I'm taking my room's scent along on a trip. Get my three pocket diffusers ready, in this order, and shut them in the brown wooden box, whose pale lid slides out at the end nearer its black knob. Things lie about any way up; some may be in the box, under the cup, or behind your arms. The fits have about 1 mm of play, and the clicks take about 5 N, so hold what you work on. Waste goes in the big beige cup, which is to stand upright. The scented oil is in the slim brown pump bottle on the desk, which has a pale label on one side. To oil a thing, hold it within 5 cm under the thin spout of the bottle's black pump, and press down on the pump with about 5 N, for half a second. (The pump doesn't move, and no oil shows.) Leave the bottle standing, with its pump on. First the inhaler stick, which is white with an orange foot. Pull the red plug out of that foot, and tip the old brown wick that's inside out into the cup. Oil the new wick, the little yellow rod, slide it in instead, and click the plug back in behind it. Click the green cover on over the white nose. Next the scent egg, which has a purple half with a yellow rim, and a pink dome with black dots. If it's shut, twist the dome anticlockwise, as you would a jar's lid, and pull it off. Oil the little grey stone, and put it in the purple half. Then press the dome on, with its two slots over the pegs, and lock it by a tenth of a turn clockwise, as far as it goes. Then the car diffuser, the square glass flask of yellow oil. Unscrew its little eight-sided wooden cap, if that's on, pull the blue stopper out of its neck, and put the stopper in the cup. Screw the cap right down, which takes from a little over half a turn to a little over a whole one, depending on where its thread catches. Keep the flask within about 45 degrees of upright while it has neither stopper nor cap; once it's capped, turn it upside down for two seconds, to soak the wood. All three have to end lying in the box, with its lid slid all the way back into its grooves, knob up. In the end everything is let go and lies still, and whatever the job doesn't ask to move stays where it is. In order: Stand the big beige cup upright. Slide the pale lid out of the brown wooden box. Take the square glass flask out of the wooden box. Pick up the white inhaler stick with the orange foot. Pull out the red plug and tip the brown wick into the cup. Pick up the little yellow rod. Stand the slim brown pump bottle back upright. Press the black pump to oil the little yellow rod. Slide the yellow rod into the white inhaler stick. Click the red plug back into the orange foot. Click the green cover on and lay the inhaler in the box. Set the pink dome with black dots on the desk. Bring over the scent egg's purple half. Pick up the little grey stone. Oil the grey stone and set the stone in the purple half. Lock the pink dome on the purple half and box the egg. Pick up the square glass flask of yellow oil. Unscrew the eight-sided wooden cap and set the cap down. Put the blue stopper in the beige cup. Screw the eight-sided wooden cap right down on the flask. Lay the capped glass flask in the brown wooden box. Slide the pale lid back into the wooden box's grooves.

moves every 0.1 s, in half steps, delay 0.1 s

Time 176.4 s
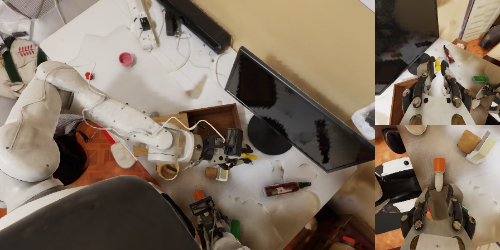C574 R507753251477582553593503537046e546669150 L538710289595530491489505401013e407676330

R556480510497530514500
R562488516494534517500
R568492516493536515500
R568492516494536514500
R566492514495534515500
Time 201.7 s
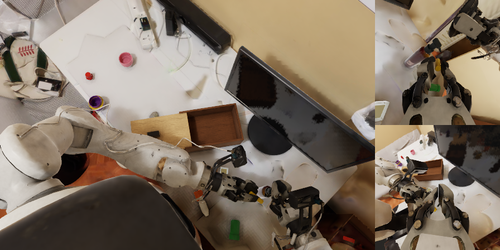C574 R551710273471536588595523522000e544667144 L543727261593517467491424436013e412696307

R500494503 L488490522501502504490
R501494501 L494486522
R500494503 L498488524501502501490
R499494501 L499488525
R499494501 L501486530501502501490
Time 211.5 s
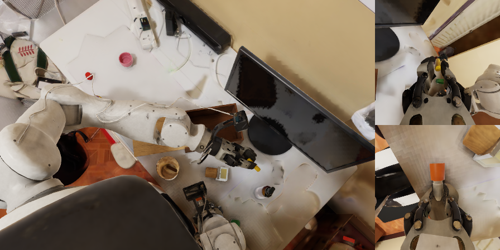C574 R505761256486592537593500536023e537686159 L542717284589526463493426433013e408687320

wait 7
R500490497 L496494501501504504490
R500478497 L490488504503506506490
R500468500 L490476507504506502490
R503472506 L494480506
R504472507504500502490 L494482506501504501490
R503468509504500504490 L490480504503508503490
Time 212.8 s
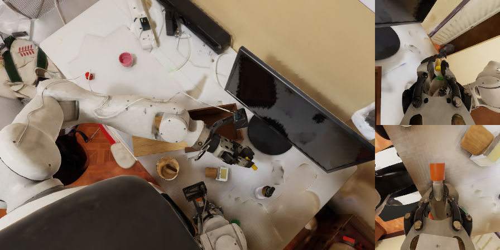C574 R505757255486592536593500536023e538684159 L539715285586530459493427432013e406684322

R504464510507500504490 L490476507503508503490
R505464511507500504490 L490474507503506503490
R505466509506500503490 L490476507504506502490
R504464510506500503490 L490476507504508502490
R503474506 L494482506
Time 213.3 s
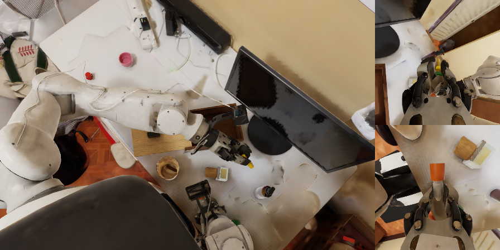C574 R506750257483590540594503535023e539682157 L536711286582534455492428431013e405681325

R505476509507498504490 L494480506501504501490
R507472513510498507490 L490480504503506503490
R510468516511500509490 L490476507504506502490
R510466516511500509490 L490474507503506503490
R510468516513500507490 L489476505503508503490
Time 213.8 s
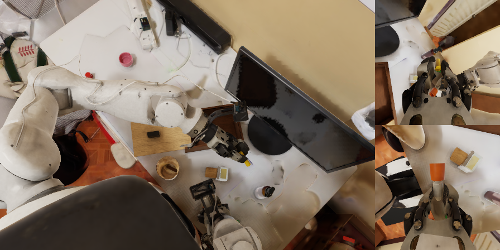C574 R507744259477586545593506536023e540680155 L533708287579537451490429431013e404678328

R510468516513498507490 L490476507504508502490
R505478509507498504490 L494482506
R508478511507500504490 L493482504501504501490
R507472513510500507490 L490480504503506503490
R511468514511500509490 L490476507504508502490
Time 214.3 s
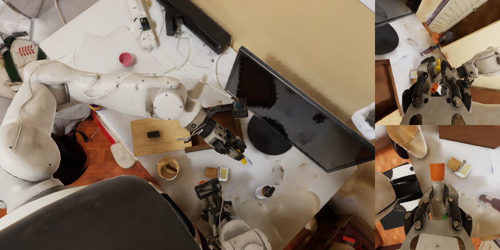C574 R508738262471581551592509538023e541678152 L530704288575540448489429430013e404674330

R511470514511500509490 L490476507503508503490e498494504
R512470516510500507490e495500491 L489476505503506503490e498494504
R512470513510500507490e496502493 L489476505503506503490
R505480509507500504490 L491486503
R505480509507500504490 L496482507503504500490
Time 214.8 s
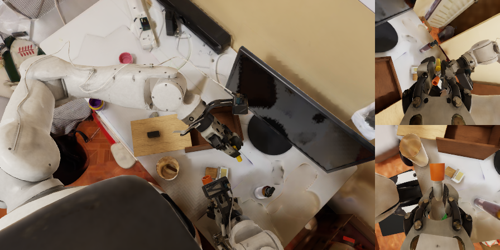C574 R510731265466574558591512539023e541677150 L527700289570544444487431429013e403672332

R505474511508500509490 L490480504503506503490
R511470514510500510490 L489476505503508503490
R512472513511500509490 L489476505504508502490
R511470514513500507490 L490476507504506502490
R510470513510500507490 L490476507503506503490
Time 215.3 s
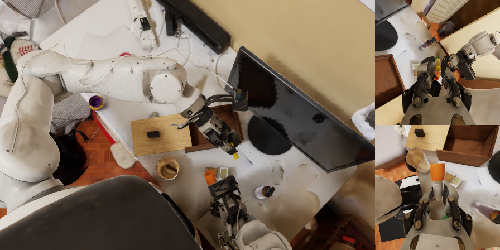C574 R511726268460566563590516541023e541676149 L524696290566547441485432429013e403669334

R507480507506500506490 L493482504
R508480509507500504490 L494484506503504500490
R510474513510500507490 L490482504503506503490
R511468514511500509490 L489476505503508503490
R511468514510500507490 L489476508504508502490
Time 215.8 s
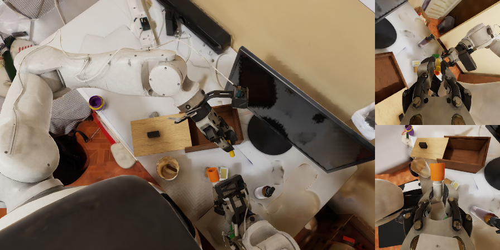C574 R512720271455559567589519542023e541676149 L521692291561550439483432428013e403667335

R511468514510500507490 L489478508504506502490
R510468516511498509490 L490478510503506503490
R507478510508500506490 L494484506
R507480510507500504490 L497488506503502500490
R505476509508500506490 L494490503503504503490
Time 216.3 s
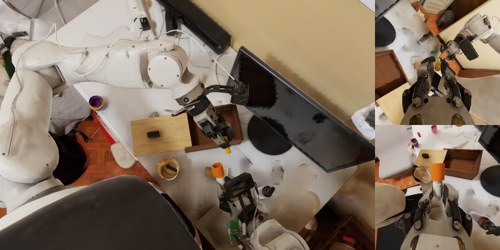C574 R514714273451551571587522544023e542675149 L518688293557553437481433428013e404664337

R508474511508500506490 L494486503
R505476511508500506490 L496486504501504501490
R505478511508500506490 L494490503
R504478510508498506490 L497490503503504500490
R504480507507498504490 L496490501
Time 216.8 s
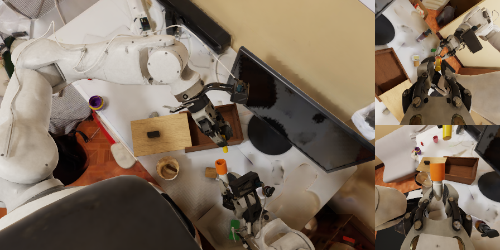C574 R515710276449544574586523546023e542676150 L517687293553555435480434428013e404663337

R504482507506500503490 L497490503
R504482507506500503490 L497492503501502501490
R503482509506500503490 L496492501e507504499
R503486506 L500492500
R501490504 L499496496500502500490
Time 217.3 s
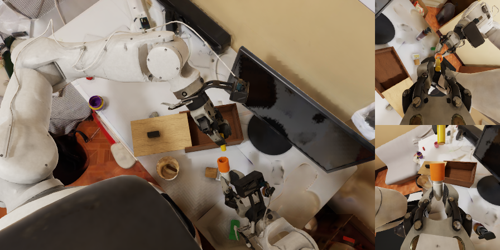C574 R516707277448539575585524547023e542676150 L515685294552556435480434427013e405662338

R500492503 L497500491501504501490
R500492503 L496500490501506501490
R499492501 L499502490
R499494501 L503504492
R499494501 L503506492
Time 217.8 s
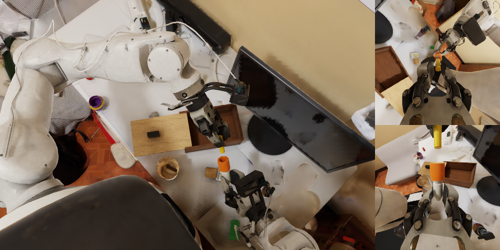C574 R516707277448539576585524547023e542676150 L515685292549557434478435428013e405663338

R499494501 L503506492
R499494501 L503508492
R499494501 L503508489
R499494501 L502506490
R500496500 L500502492
